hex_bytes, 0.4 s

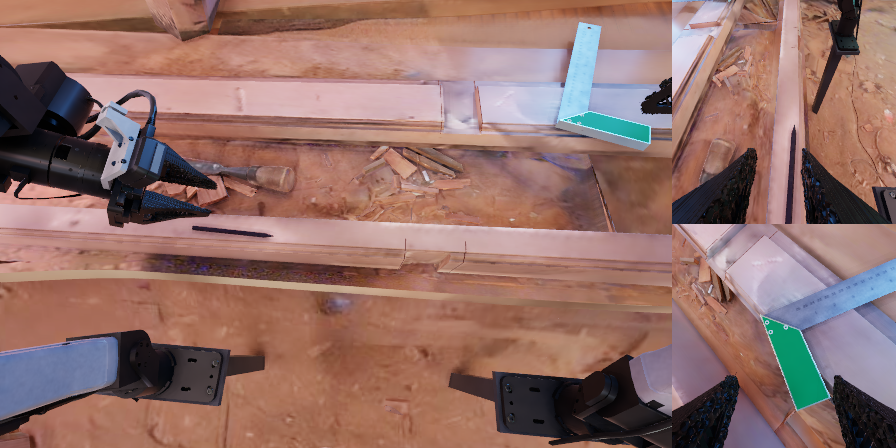R 415 363 318, -48 85 24, 74 24 63, 71. L -181 370 184, 84 54 -4, -6 1 -100, 37. Camera 569, -4 93 37, 100 4 0

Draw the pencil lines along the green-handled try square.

7FD80680881B83B74E3C977F80C87D7C38218589D4
